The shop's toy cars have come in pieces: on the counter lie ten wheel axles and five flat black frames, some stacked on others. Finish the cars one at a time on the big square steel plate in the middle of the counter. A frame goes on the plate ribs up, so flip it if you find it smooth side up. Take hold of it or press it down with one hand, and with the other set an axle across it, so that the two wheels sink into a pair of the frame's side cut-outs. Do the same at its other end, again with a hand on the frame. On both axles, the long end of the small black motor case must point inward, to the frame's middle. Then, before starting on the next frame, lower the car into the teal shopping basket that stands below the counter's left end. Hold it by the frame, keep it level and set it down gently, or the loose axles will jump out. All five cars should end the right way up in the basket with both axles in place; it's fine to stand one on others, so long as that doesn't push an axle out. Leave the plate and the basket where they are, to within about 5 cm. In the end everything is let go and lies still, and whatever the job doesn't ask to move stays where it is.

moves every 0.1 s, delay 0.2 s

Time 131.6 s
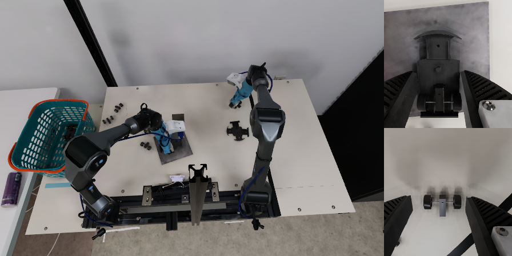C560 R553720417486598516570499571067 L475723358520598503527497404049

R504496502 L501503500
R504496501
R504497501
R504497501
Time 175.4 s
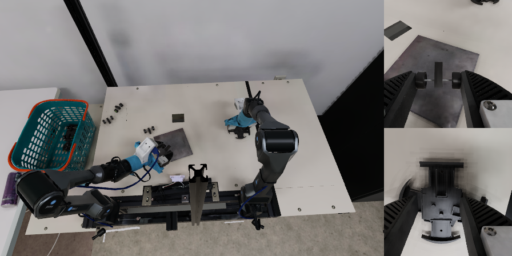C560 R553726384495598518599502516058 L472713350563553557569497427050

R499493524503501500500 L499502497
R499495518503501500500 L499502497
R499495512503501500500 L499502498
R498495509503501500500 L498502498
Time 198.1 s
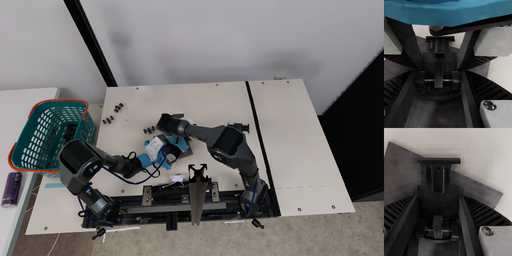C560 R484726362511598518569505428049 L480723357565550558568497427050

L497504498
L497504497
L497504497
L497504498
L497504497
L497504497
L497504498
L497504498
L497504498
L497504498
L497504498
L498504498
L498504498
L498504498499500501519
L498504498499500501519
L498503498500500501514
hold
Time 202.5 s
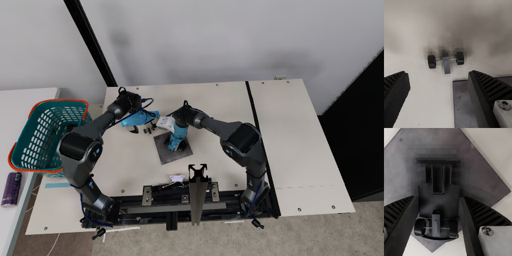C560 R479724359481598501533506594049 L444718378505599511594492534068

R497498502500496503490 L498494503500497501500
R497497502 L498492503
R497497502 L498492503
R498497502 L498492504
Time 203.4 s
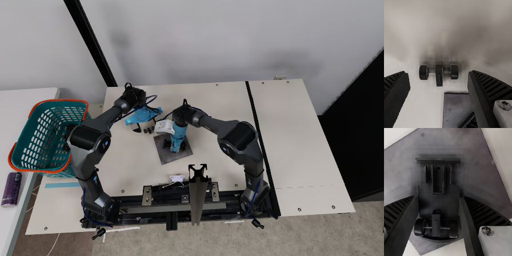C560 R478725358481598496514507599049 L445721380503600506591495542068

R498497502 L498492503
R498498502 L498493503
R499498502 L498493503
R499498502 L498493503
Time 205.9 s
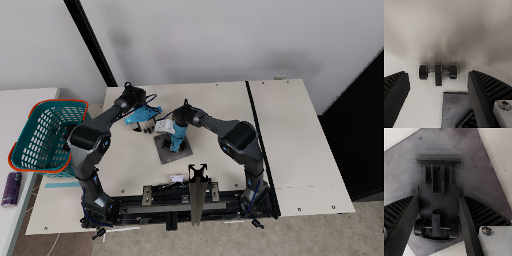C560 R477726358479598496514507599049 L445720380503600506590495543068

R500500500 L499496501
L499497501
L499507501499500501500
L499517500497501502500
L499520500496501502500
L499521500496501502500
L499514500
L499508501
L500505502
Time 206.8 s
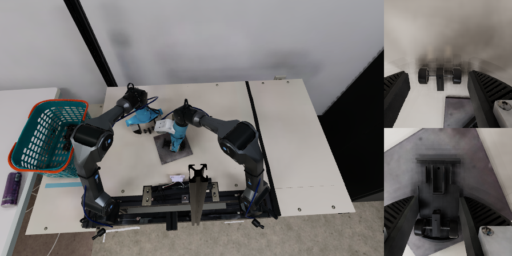C560 R477725359479598496514507599049 L445725379501600501590498543068

L500504502
L500504502500500501473
L500504502500501501473
L500504502500501501484
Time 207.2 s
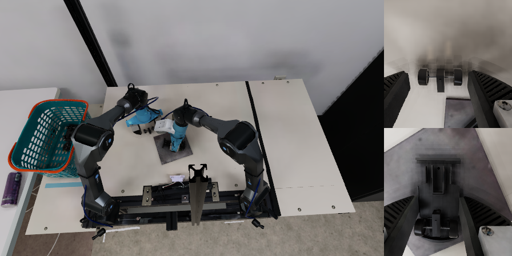C560 R477725359479598496514507599049 L445726379501600501590499543063

L500504501500501500492
L500504502500500500492
L500504501500501500492
L500504501
L500504501
L500488501504500499490
L500472502507500498490
L505470488501490490490
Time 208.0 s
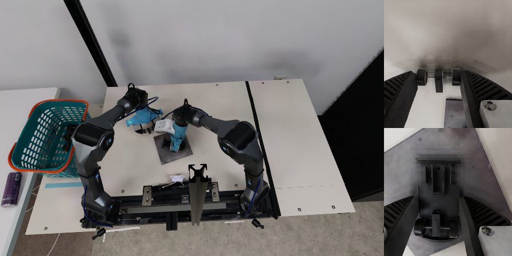C560 R477725359479598496514507599049 L445725379501600501590499543050

L510475474493479483490
L516488462482467476490
L523497456476461472490
L527500461474458470490
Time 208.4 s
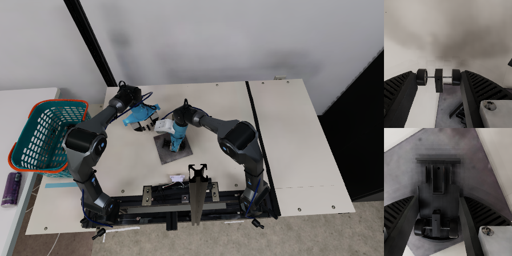C560 R477725359479598496514507599049 L446717377512599504583488554050

L530499467474457469490
L530498478475458471490
L530498488476458472490
L533502495482470483490
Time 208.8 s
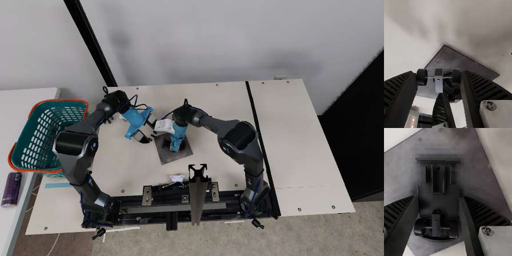C560 R477725359479598496514507599049 L454717364544589491544487589050

L535507497488483492490
L530513497493493498490
L523519495496497500490
L513516497497498500490
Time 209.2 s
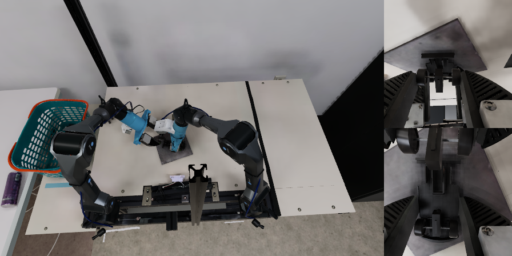C560 R477725359479598496514507599049 L463717362562578493513498599050

L507511497
L504507497
L504506497
L504506497
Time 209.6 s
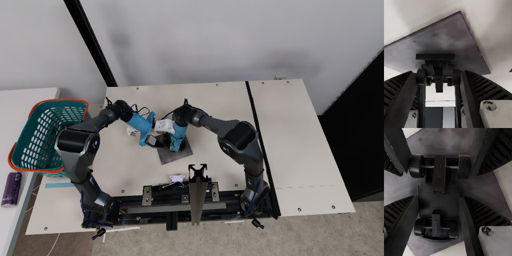C560 R477725359479598496514507599049 L467720362562578492512500599050

L504506497
L504506497
L504505497
L503505497
L501503498
L501502498
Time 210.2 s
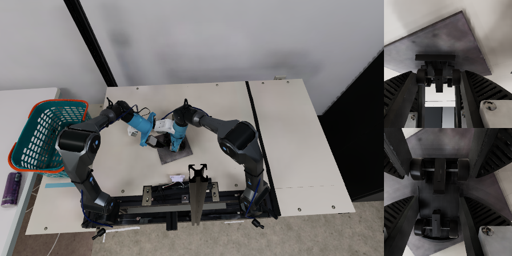C560 R477725359479598496514507599049 L468721362562578492512501599050

L501502498
L501502498
hold
hold
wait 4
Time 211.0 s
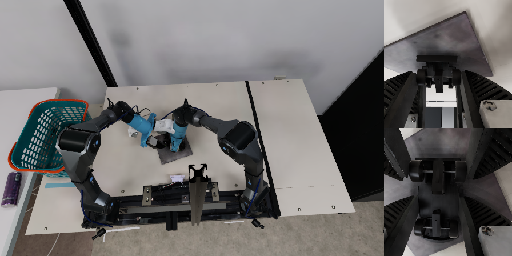C560 R477725359479598496514507599049 L468721361562578492511502599050

hold
L500502498
L501504496
L500505497
L500505498
L500505500
L500506500
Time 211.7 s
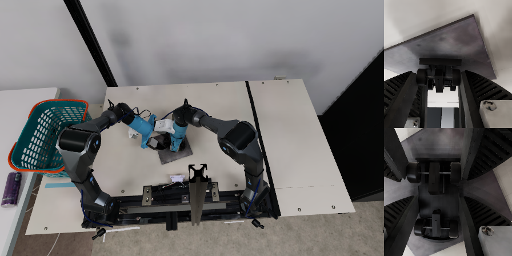C560 R477725359479598496514507599049 L468723360562578491511503599050

L500504500
L500502500
hold
hold
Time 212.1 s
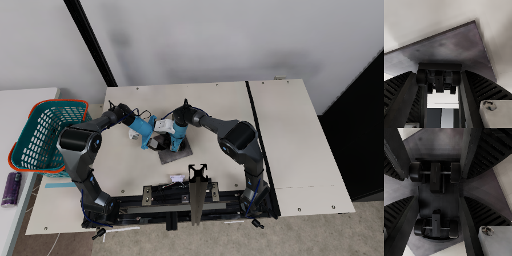C560 R477726359479598496514507599049 L468724360562578492510502599050

hold
L500501500501500500519
L500501500500500500519
L500500500500499500514
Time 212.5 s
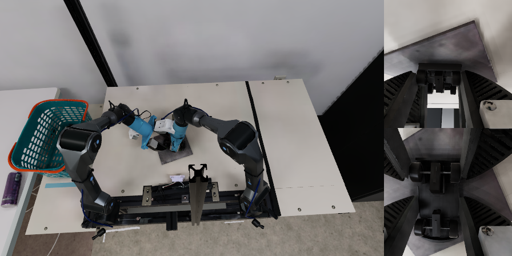C560 R477726359479598496514507599049 L468724360562578492511502599052

hold
hold
hold
hold
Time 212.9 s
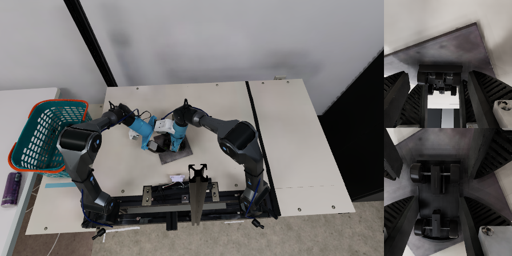C560 R477726359479598496514507599049 L468725360562578492511502599068

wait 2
L487487503501500499500
L475475505503500499500
R500500500500500500515 L471472500510513503500
R500500500500500500515 L472475495517527507500
R500500500500500500512 L478484492523542513500
L482491490526551516500
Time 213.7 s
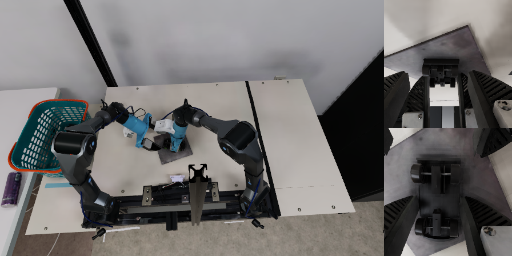C560 R477725358479598496514507599056 L462720360561579493515497599068

R505485501 L484494493527556518500
R505485501 L488495496519539513500
R504487501 L491495500510521507500
R502492501 L495496501504507503500
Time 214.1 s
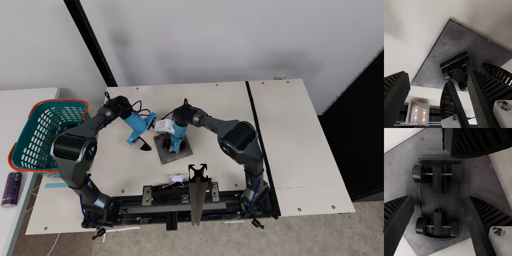C560 R477724358479598496514507599063 L457717358542590488564480575068

R501495502 L497495501502503501500
R501496502 L498495501502503501500
R500497502 L498495502502502501500
R500498501 L497495502
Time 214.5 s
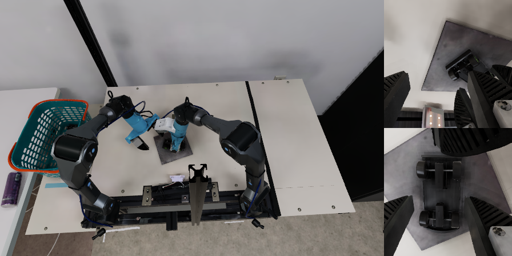C560 R478722358479598495513508599063 L456717358538592487571480567068

R500498501 L497495502
L497495502
L497495502
L497495502
L498496502
L499497501
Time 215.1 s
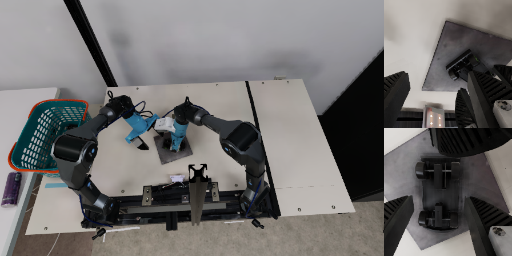C560 R478722358479598496514507599063 L456717358538592488572479566068

hold
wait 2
R511490503
R521479505501500500500
R545481511502499500500
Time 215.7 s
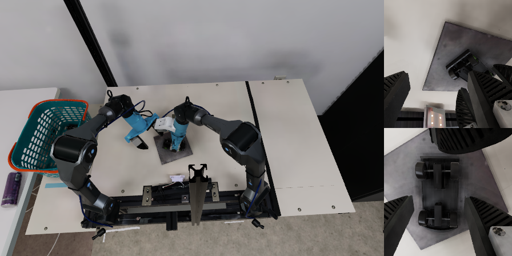C560 R478721359479598496514507599063 L456716358537592488573479566068

R565489516503497499500
R579499518502496498510 L505500500505514499500
R582503518502496498510 L509499501510527499500
R581503518502495499506 L514500501516543498500
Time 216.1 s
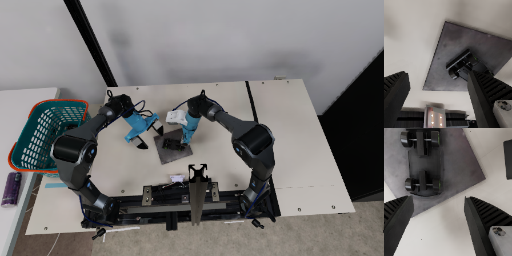C560 R493715365478598500515504599065 L456716358537592488574479564068

R579503517501495499500 L517501501518551498500
R577502516501495500500 L518503500519555498500
R576502516501495500500 L518505501519556499500
R576502516501495501500 L518505501519556499500
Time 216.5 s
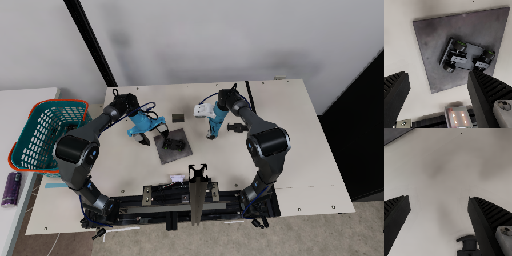C560 R521714374480598503513500599072 L461714359534593489593469520068

R575501517502495501500 L518506503519556499500
R555513514498496502500 L518505504518556499500
R536526508494497502500 L519505504518557499500
R514525502494497502500 L519505505518557499500
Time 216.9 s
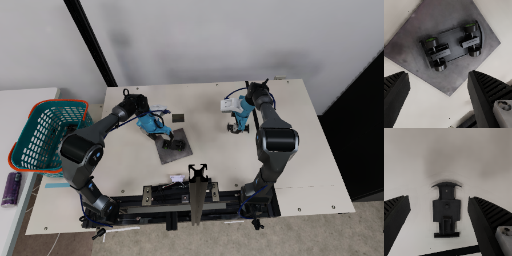C560 R548713381481598506510496599072 L467714359528595488584470455068

R501516499495498502500 L520505505518557499500
R496507499498498502500 L520506505518557499500
R496504499 L520506505518557500500
R496505498 L516516505514544500500
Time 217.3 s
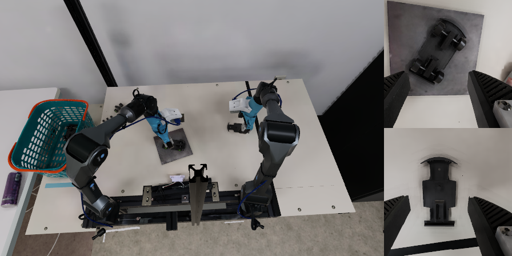C560 R554719383480598501509501600072 L474713359523597490537482409068

R496505498 L512525505509531500500
R496505498 L507523505505515500500
R496505498 L502519502501506501500
R496505498 L500513500
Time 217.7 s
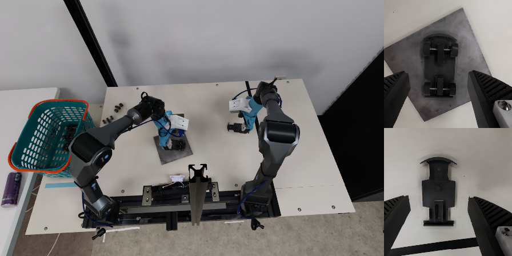C560 R554719383480598501508500600072 L479716360520598495489497401068

R496504499 L500510500
R497503499 L500509500
R498502499 L500509500
R499501499 L500509500
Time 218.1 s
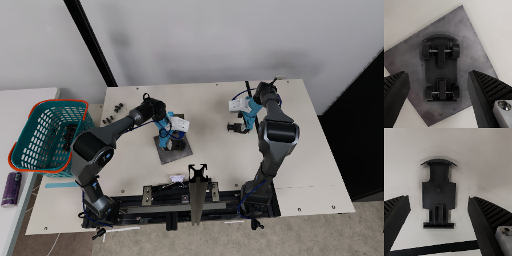C560 R554719383479598501508501600072 L479717360520598495486498401068

R499501499 L500509500
R499501499 L500507500
R499501499 L500505499
R499501499 L500503499
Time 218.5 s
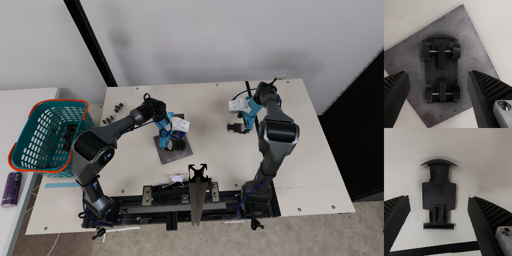C560 R554720383479598500508501600072 L479719360519598494486497401068

L500502499
L500502499
L499502499
hold
hold
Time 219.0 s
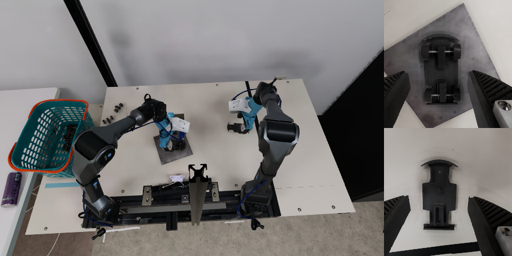C560 R554720383479598500508502600072 L479719360519598494486497401068

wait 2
L499503500
L498505499500499499500
L498506499
L498506499
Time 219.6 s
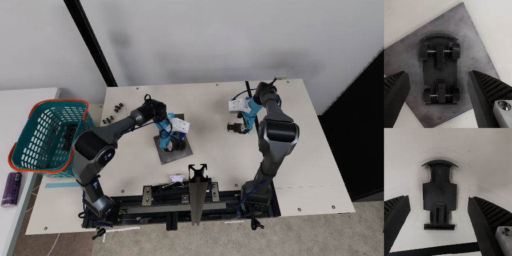C560 R554720383479598500508502600072 L479720360519598494486497401068

L499505500500498499500
L499504500
L500505501
L500506501
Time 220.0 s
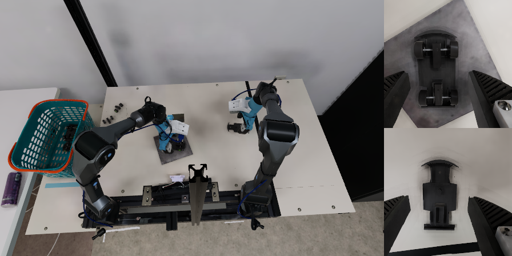C560 R554720383479598500508502600072 L478723359518598494486497401068

L501505501
L501505500
L501505500
L501505500
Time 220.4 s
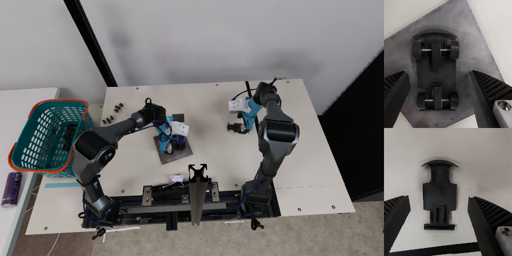C560 R554720383479598500508502600072 L478725359519598495487497401068

L501505500
L500505500
L500505501
L500505501
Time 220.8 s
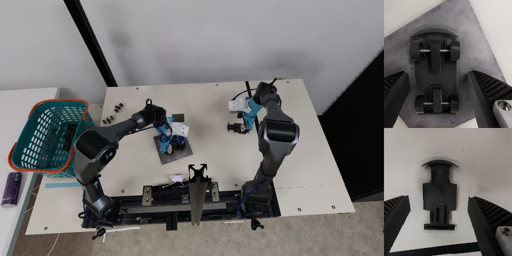C560 R554720383479598500508502600072 L478726359519598495487497401068

L500500500500500500500
hold
L499499500
hold
L499498500
L499497500
L499497500
L499497500500500500468
L499497500500500500469
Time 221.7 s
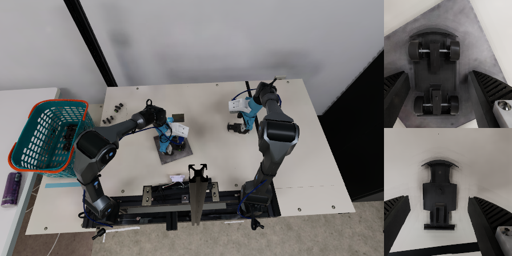C560 R554720383479598500508502600072 L478727359519598495487497401068

L498497500500500500480
L498498500500500500488
L498498499500500500488
L498498499499500500488
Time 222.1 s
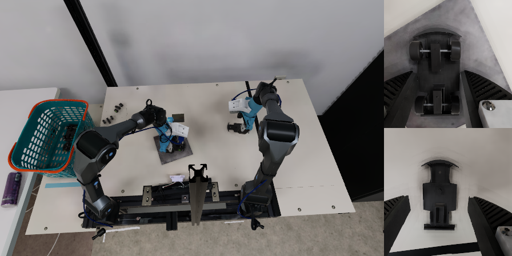C560 R554720383479598500508502600072 L478727359519598495487498401049

L498497499
L498497499
L499497500
L499497500
L498481501500498500490
L496465501
L476460502500485499490
L458460504501473499490
L439470506501460499490
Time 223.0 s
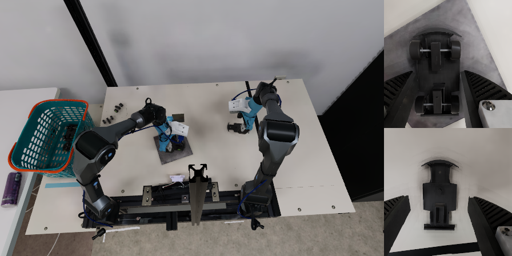C560 R554720383479598500508502600072 L477723359518598495488497401049

L427480504500454499490
L423485503500452499490
L423486505501451499490
L425486507502451499490
